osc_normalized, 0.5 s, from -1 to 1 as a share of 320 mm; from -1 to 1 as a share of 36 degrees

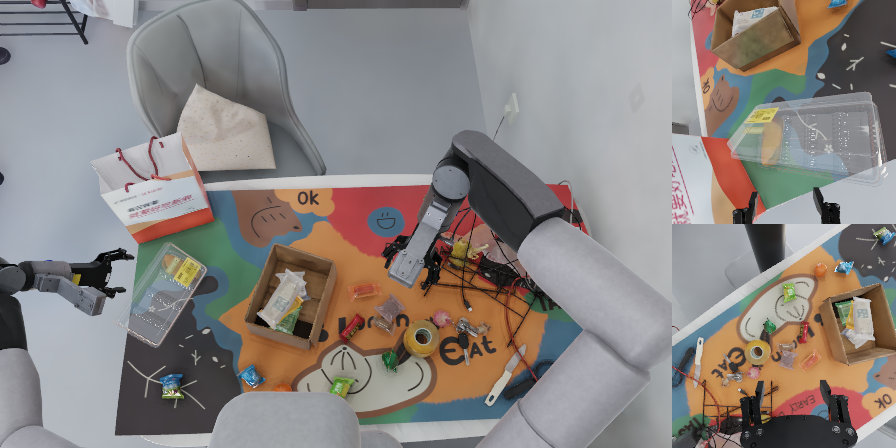R 372 -184 303, -28 20 -94, 56 83 0, 70. L 464 423 92, 28 -55 -79, -78 34 -52, 70. Camera 47 -30 1237, 42 -2 -91, -4 -100 1

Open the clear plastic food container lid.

[0.000, 0.000, 0.000, 0.000, 0.000, 0.000, -1.00, 0.000, 0.004, 0.001, 0.008, -0.007, -0.016, -0.90]
